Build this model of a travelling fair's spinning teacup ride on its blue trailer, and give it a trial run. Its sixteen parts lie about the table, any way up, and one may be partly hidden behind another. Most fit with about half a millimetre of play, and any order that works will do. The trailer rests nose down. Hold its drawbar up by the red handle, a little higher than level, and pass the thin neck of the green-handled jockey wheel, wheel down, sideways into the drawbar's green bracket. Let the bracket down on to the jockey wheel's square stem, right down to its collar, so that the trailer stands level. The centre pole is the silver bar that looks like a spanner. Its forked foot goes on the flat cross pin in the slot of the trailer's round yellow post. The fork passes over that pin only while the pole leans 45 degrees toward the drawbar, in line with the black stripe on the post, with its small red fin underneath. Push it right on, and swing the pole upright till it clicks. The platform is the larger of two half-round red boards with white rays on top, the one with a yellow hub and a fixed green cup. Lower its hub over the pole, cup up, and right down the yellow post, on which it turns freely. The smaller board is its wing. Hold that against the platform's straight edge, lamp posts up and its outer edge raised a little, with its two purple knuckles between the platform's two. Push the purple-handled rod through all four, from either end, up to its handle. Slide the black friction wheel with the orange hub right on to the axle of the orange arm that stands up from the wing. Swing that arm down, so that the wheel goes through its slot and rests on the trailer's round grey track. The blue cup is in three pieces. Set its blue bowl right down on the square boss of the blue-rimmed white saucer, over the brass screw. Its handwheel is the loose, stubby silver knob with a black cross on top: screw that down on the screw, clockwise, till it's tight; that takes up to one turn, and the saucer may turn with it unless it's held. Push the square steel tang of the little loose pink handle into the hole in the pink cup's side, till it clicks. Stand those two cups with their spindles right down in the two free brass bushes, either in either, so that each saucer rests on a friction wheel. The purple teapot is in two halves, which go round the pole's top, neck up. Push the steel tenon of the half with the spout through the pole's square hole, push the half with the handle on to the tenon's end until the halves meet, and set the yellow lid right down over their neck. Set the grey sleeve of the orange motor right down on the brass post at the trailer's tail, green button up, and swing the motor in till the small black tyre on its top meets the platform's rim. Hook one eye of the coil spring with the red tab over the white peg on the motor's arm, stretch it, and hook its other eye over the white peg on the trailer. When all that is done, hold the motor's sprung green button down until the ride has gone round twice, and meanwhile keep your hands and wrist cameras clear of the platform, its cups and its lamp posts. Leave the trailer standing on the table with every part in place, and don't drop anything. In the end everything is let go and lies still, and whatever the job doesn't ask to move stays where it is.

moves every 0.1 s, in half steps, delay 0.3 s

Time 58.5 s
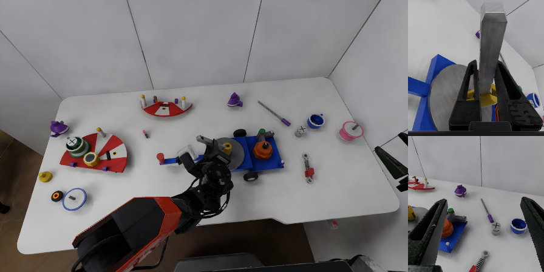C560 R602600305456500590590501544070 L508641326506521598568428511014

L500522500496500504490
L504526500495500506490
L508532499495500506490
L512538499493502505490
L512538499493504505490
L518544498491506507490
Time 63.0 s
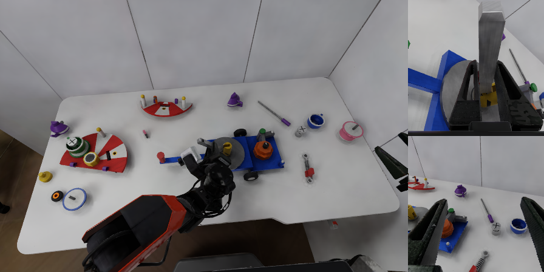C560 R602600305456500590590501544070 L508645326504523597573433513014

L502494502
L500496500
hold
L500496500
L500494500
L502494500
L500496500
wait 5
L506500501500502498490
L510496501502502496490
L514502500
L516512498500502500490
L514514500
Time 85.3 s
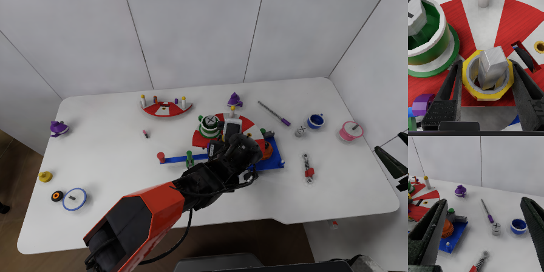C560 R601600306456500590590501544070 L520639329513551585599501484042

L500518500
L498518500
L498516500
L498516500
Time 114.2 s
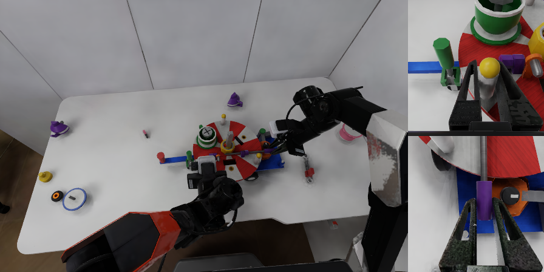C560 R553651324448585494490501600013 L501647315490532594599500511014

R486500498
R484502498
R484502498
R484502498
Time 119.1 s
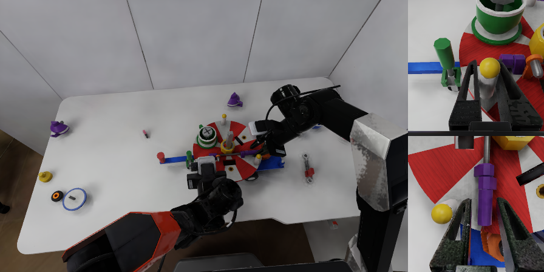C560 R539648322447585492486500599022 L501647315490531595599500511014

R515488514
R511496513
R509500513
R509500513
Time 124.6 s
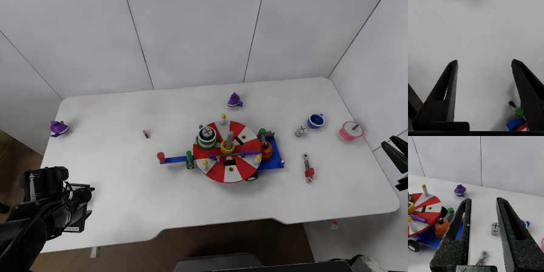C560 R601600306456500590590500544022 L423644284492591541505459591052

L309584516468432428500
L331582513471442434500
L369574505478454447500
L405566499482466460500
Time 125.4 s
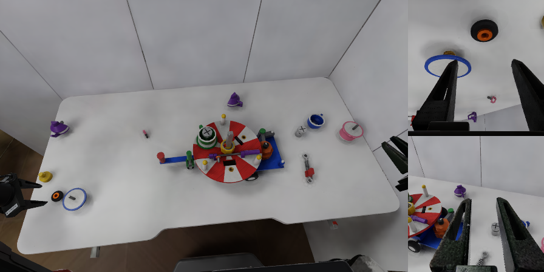C560 R601600306456500590590500544022 L380657291529593524442497582052

hold
hold
L504514502
L507524507
L515540512
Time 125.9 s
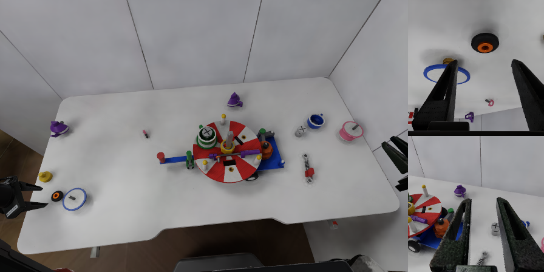C560 R601600306456500590590500544022 L379659290531592522441500581052

L518550516
L518548514
L517540512
L511526507
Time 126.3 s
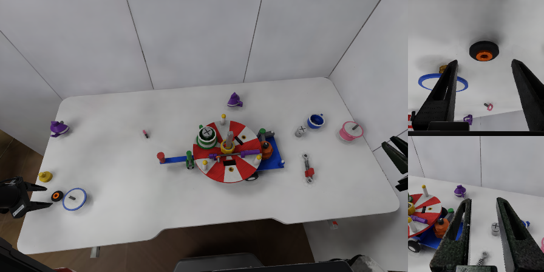C560 R601600306456500590590500544022 L380664292530593523440500580052

L509518505
L504508504
L502504504
hold
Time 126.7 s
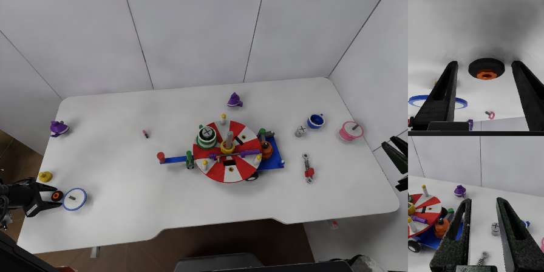C560 R601600306456500590590500544022 L383671293531592522441501580052

hold
hold
L500500502502500500469
L500500502500500500469
L500500500500500500480
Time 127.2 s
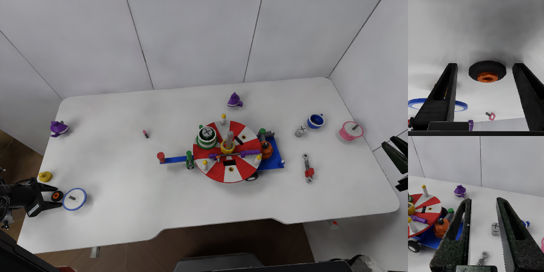C560 R601600306456500590590500544022 L383671293531592522441501581052

L500500500500500500487
L500502498500500500487
L500500500500500500487
hold
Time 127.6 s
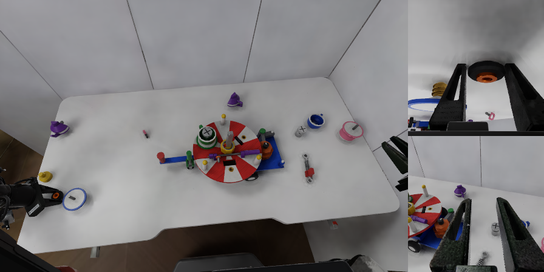C560 R601600306456500590590500544022 L383672294531592523441500581034

hold
L500484500
L498470500
L498454502
L498444502
L498454502
L498468500
L500484498
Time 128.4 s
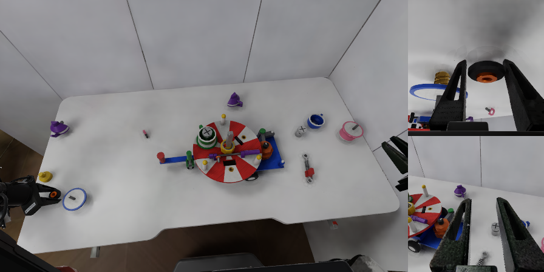C560 R601600306456500590590500544022 L383667294532592522441502580034

L500490498
L500494498
L500496500
L500496500
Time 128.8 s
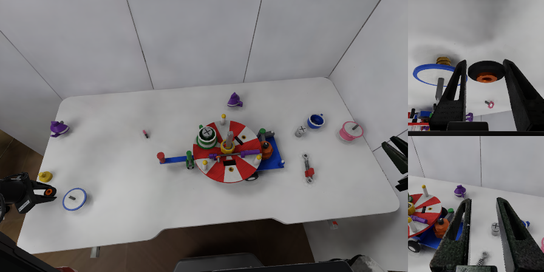C560 R601600306456500590590500544022 L383662294532592522441501581034

L500496500
L500496498
hold
hold
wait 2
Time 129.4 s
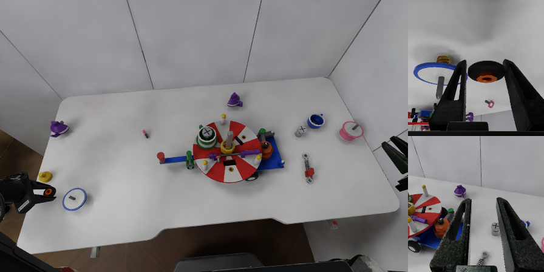C560 R601600306456500590590500544022 L383662294532592522441501581034

L502484504500504502490
R500498500 L501466510498506502490
L513430524497516510490
R500498498 L526406533496528518490
L554434557499548530490
L572476575499562540490
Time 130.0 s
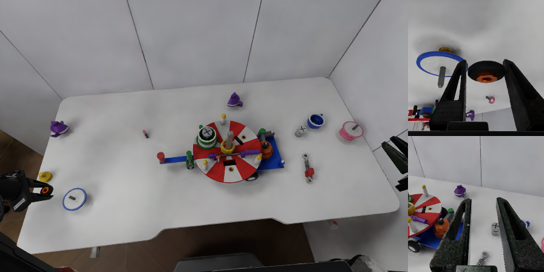C560 R601600306456500590590500544022 L383656294531593521443501582034

L595506585499570544490
L605514589501574544490
L617510584503572543490
L625506583507570543490
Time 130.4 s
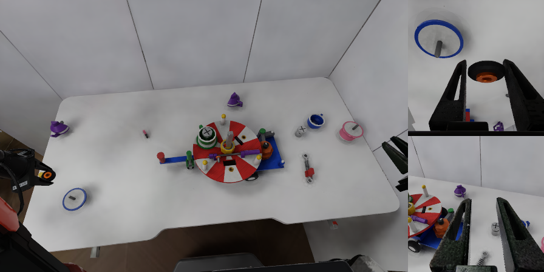C560 R601600306456500590590500544022 L391647303514598510470494595034

L634500574511568542490
L639496566514566540490
L643490555516562538490
L648486547518558534490
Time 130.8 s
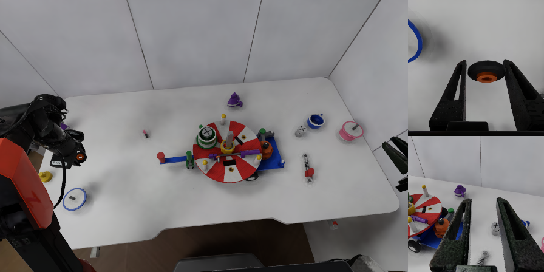C560 R601600305456500590590500544022 L409649318487599511517491598034

L651482534519554530490
L650478525521552531490
L649476513521550529490
L653474503523548525490
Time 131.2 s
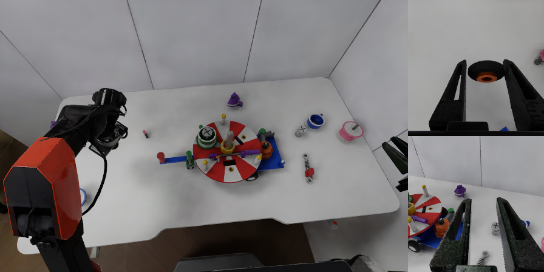C560 R601600305456500590590500544022 L432647329469591529554492584034

L650472489524546521490
L649470479524544521490
L645466466526542519490
L643466460526540515490
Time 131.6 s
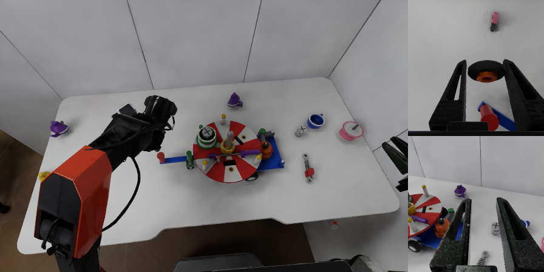C560 R601600305456500590590500544022 L456642332464578551578495563034

L639464446527538513490
L634464439527536511490
L629466426525536511490
L624468420525534509490
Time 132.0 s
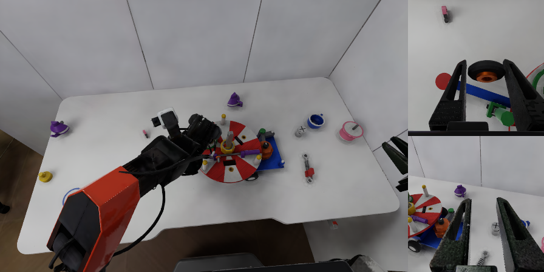C560 R601600305456500590590500544022 L480636327469563571591498541034

L610510422523530507490
L597552429520526504490
L560580455509518505490
L533586478506510505490
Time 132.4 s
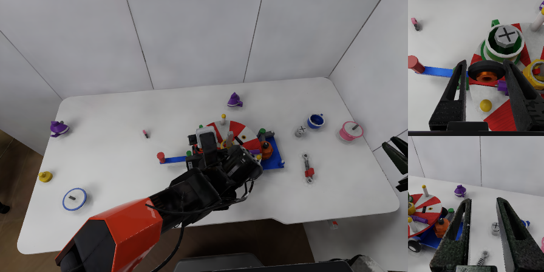C560 R601600305456500590590500544022 L502630316480546586597500522034

L510566497
L503546506
L501524506
L500512502
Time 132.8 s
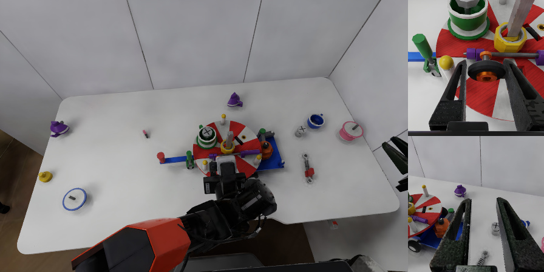C560 R601600305456500590590500544022 L512641309488539591599500513034

L500506500
L502504500
L502504502
L502504500
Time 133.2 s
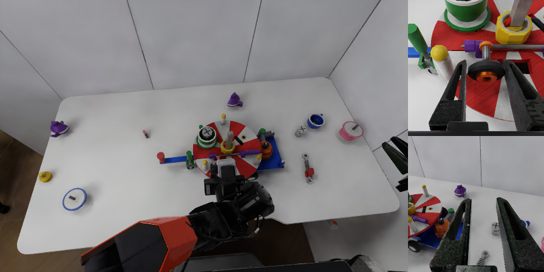C560 R601600305456500590590500544022 L512645309488539591599501512034

hold
hold
hold
hold
hold
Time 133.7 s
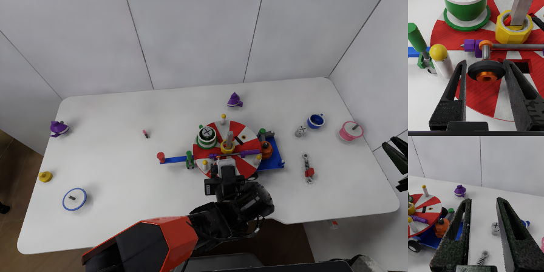C560 R601600305456500590590500544022 L512645309488539591599501512034

L500496504500502498490
L499494508502502496490
L497496512
L496498514
L497500510500500500490
L497500512
L496500514
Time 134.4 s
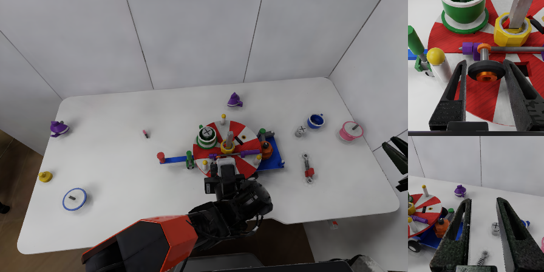C560 R601600305456500590590500544022 L513645311489538592599500512034

L496500518
L496500518
L497500512
L497500506
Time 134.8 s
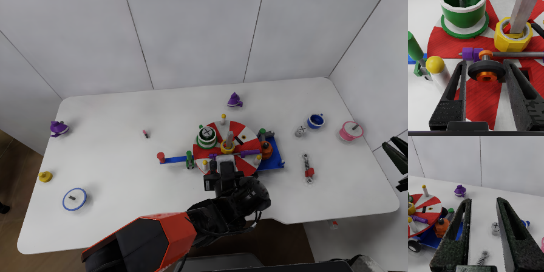C560 R601600305456500590590500544022 L512645313490538592599500511034

hold
hold
hold
L508500501498502500490
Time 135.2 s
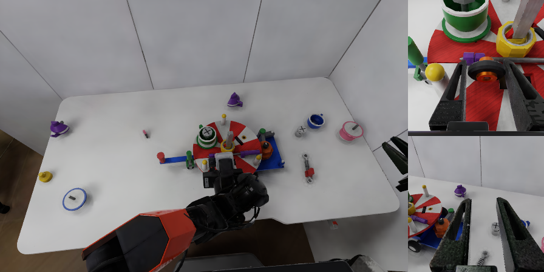C560 R601600305456500590590500544022 L512645314489538592599500512034

L514500502
L526504503
L534508506
L536518504
L534526504
L524528503
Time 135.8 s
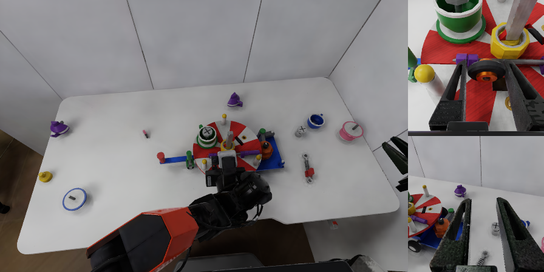C560 R601600305456500590590500544022 L514645315490539592599500511034

L518526502
L510520501
L506514501
L502506500
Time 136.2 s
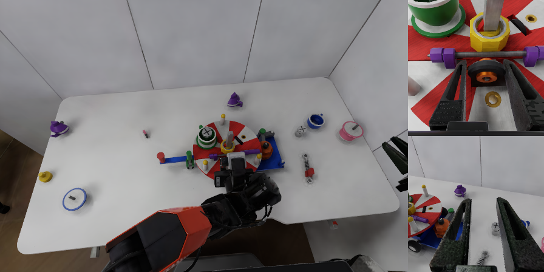C560 R601600305456500590590500544022 L520649315491539592600500510034

hold
hold
hold
L500500500502500500514
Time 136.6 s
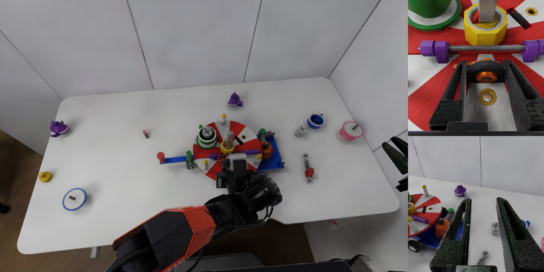C560 R601600305456500590590500544022 L521651316491539591600501510034

L500500500500500500511
L500500500500500500508
hold
hold
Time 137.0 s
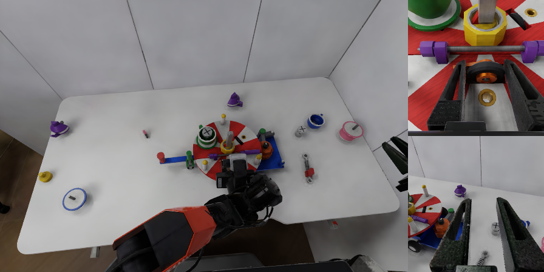C560 R601600305456500590590500544022 L521651316491539592599500510040

hold
L499494490
L503486478
L504480466
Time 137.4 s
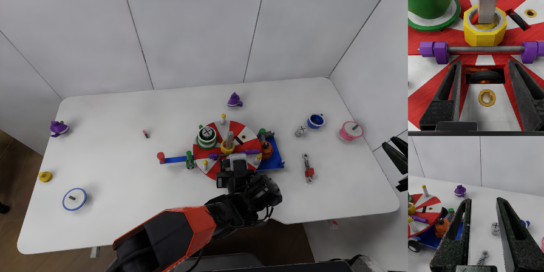C560 R601600305456500590590500544022 L521651316491539592599500510045

L509474457
L508476465
L509480475
L506488487
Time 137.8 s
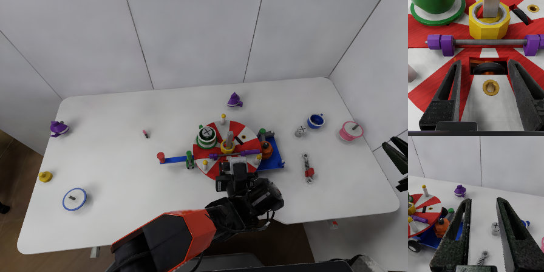C560 R601600305456500590590500544022 L521650312489539591599501511045

L503492494
L500496498
L500496498
L500496498
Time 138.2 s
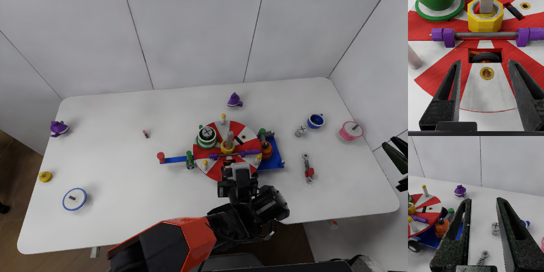C560 R601600305456500590590500544022 L522648308490539592599501510045

L500496498
hold
hold
hold
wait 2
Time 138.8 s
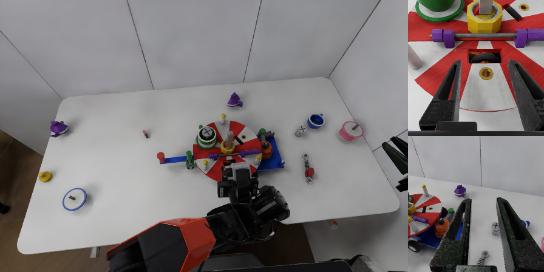C560 R601600305456500590590500544022 L522647308490539592599500510045

R510502517493504509540 L505480507503500494481
R520502535486508520540 L511462513505498489481
R539516567469518539538 L518418522513496475489
R552530593458526552519 L521388529516496466500
R545554600448530552507 L484394534514486463500
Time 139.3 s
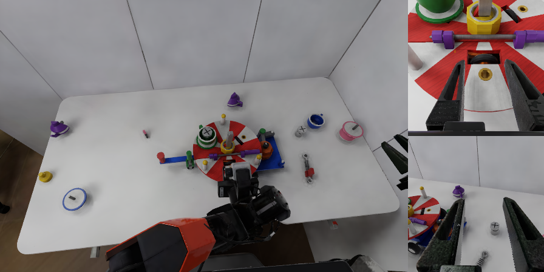C560 R603600307459501591591505541045 L522646308491538592599499510032

R535568597442532546500 L445416538508478467500
R520584589437534539500 L400476533496470483500
R512594586434534531500 L376522524487464492500
R500600591435530519500 L362544512484462500500
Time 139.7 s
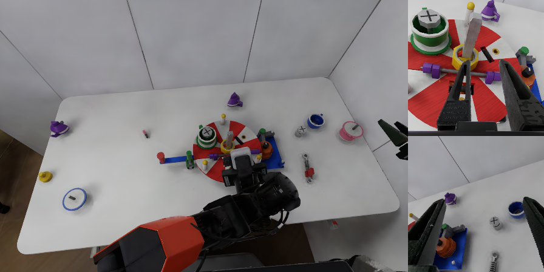C560 R614607324477518596589544513073 L524629313493532595596477515026

R495600598437528509500 L361546504483464504500
R479606596440526499500 L360540494485462504500
R469610593441524491500 L361534486488460503500
R455612577444520479500 L362530476490460503500
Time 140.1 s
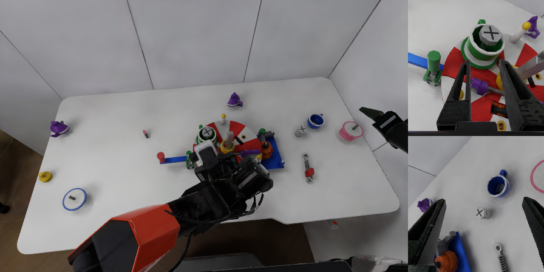C560 R618625340496555583576556467073 L502633316475540588589473538026

R448612566447518472500 L363528468490460503500
R442596546457512471500 L364522458489460505500
R444582534467508470500 L365518452491460505500
R460554518478504477500 L370512443491458505500
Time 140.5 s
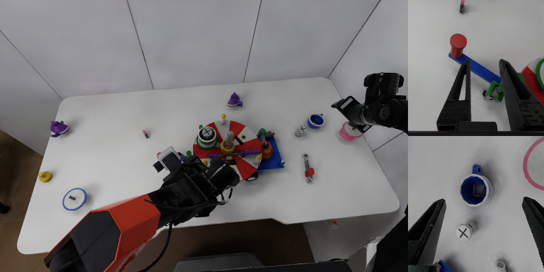C560 R616642354514580559570534437073 L480640313456546577578477559026

R468536512485500486500 L371506435493458507500
R485516506495498493500 L376502427493458509500
R494506503 L380498422495458509500
L383494418495454511500
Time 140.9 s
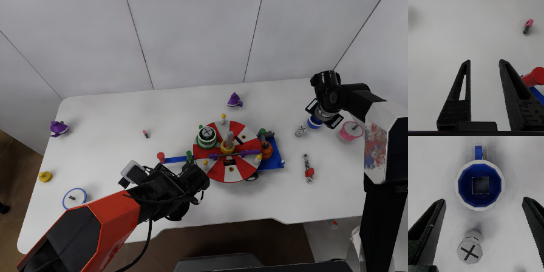C560 R606659360535587535568503427073 L452645302434548557557482581026

L383492416494450513500
L393520464486444515500
L402548513482438514500
L419566537483446510500
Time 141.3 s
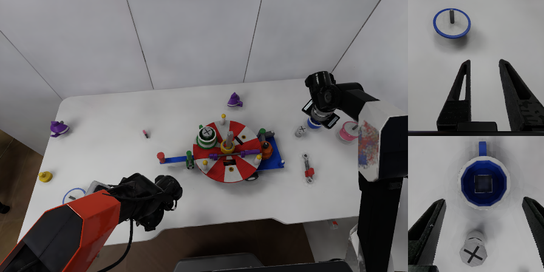C560 R605660361536587534568501426073 L431645287417544534532487594026

L432572534479458508500
L453556521483474504500
L468540512488482503500
L483524504492490501500
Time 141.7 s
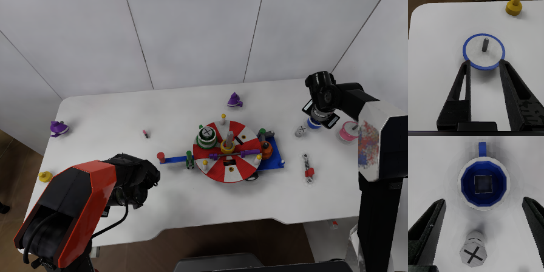C560 R605660361536587534568501426073 L415650288408540502500494600026

L492512501496496502500
L496506498
L498504498
hold
